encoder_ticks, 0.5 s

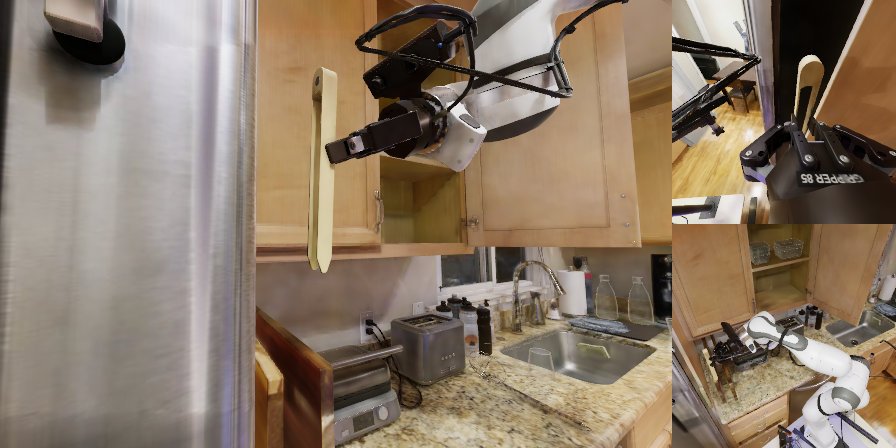R joints 9 -33 15 -126 73 116 93, 366 393 615, 9 91 -41, 100 -7 5, 24. Camera 120 578 514, 79 -61 7, -62 -79 -1
2150,1674,2218,611,2875,3367,3105,24

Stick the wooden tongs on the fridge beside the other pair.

2152,1745,2322,656,2900,3495,3163,0
